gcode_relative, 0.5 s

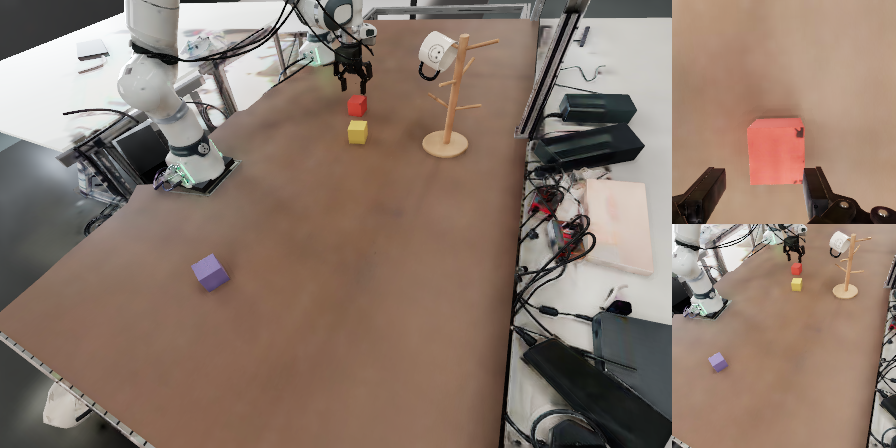R 363 527 90, -2 0 -100, 100 -6 -2, 64. Camera 841 -532 642, -35 55 -75, 90 41 -12

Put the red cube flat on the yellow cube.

G91 G1 X0.4 Y-0.4 Z-0.3 A-0.1 B0.0 C-0.1 S64.4
